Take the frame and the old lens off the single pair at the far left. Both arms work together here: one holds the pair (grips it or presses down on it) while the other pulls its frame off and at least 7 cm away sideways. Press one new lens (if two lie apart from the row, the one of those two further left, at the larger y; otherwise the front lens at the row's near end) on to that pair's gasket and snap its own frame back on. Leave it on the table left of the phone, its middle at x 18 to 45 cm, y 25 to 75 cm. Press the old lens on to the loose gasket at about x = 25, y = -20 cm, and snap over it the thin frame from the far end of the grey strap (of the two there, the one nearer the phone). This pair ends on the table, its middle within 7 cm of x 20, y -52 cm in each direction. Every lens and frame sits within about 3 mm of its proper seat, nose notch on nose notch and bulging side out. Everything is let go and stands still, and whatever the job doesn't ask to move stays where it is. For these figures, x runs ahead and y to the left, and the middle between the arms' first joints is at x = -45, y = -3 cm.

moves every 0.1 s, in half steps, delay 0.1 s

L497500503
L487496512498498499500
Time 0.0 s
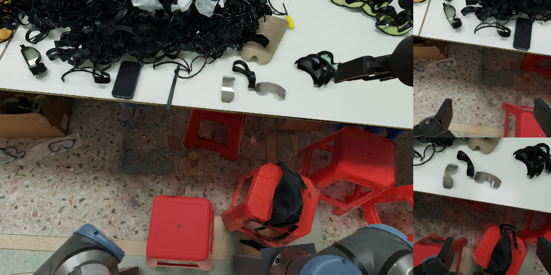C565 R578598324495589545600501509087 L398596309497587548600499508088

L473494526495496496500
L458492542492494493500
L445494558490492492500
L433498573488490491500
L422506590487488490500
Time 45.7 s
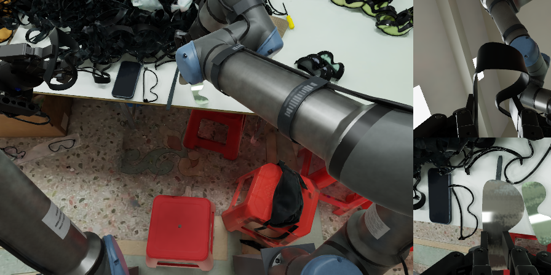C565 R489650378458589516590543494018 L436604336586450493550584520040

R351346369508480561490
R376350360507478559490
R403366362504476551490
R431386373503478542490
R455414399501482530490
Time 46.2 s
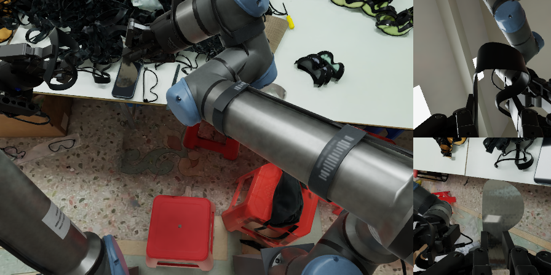C565 R459616349421560511561579510018 L436604336586450493550584520040

R476448435501488520490
R489478472499494508490
R497496492
hold
hold
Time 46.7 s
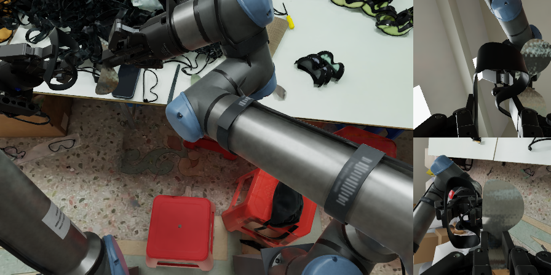C565 R455607338414550505550585514018 L436604336586450493550584520040

hold
R466486500502502501490
R403458495502506505490
R379446492502506507490
R419466492
R475492499
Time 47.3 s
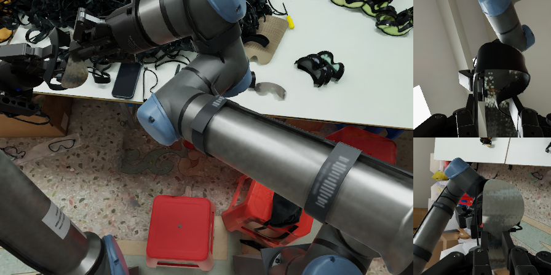C565 R440600337412548508548587514018 L436603336586450493550584520040

hold
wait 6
R497500501
R496502500
R496504500
R496504500
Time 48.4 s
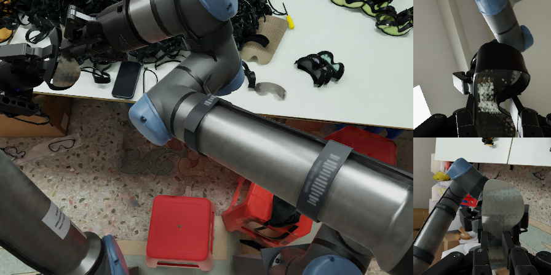C565 R438600337412547508548587514018 L436603336586450493550584520040

R496504500
R494502500
R494502500
R496502500
R495502502
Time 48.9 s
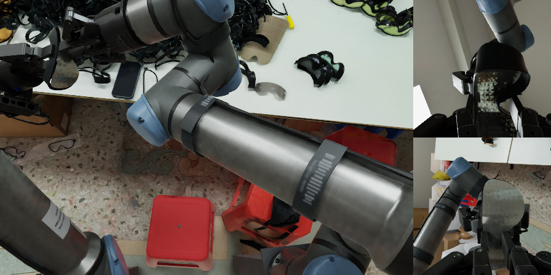C565 R437601337412548507548587514018 L435603337586450493550584520040

R497502503
R495502502
R496502500
R495502502
R495502502 L503500497
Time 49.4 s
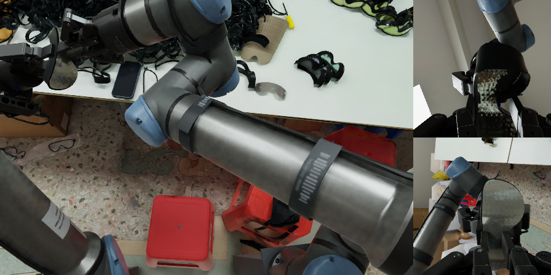C565 R436601337412548507548587514018 L435603337586450493550584520040

R497500503 L503500497
hold
hold
hold
hold
hold
hold
hold
hold
hold
hold
hold
R501498503
R499500502
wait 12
R499498502500502500519
R499498502500502500519
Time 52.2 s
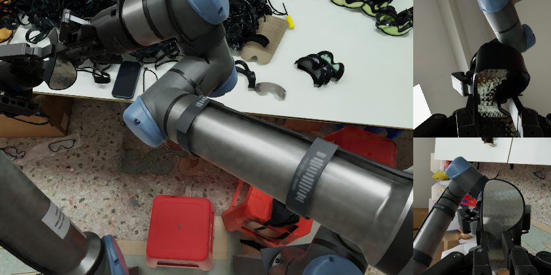C565 R435602337412548507548587514018 L435604337586450493550584520040

R499498502500500500519
R500498500502500501511
hold
hold
hold
